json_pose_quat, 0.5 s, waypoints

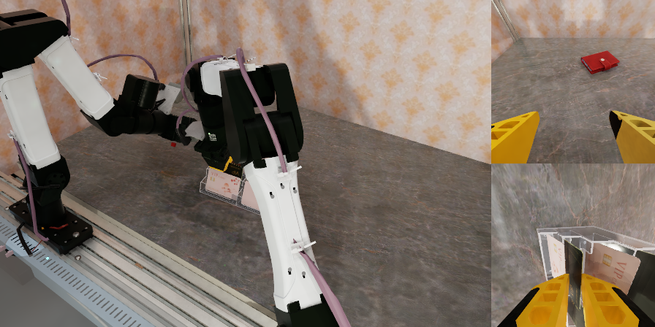R 309 82 75, 25 4 -97, 96 9 25, 14. L 380 280 83, 89 7 -44, 7 -100 -1, 83. Camera -310 -408 617, 68 47 -57, 58 -82 0
{"right": {"position": [0.309, 0.082, 0.075], "rotation": [0.080, 0.666, 0.735, 0.100], "gripper": 0.014}, "left": {"position": [0.380, 0.280, 0.083], "rotation": [0.025, -0.849, -0.027, -0.527], "gripper": 0.083}}

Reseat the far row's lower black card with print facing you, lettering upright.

{"right": {"position": [0.303, 0.078, 0.072], "rotation": [0.067, 0.672, 0.733, 0.082], "gripper": 0.000}, "left": {"position": [0.380, 0.280, 0.086], "gripper": 0.070}}
